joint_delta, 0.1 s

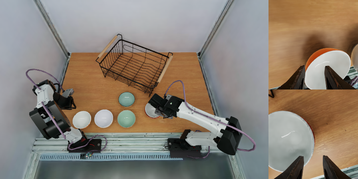R joints 53 68 52 -65 19 71, 172 -175 125, 35 -8 -93, -34 -94 -4, 27. L joints 34 87 63 -75 15 35, 206 387 108, 1 -31 -95, -1 -95 31, 28. Camera -162 6 962, 50 -1 -86, -1 -100 0

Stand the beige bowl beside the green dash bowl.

R485503479532498488501
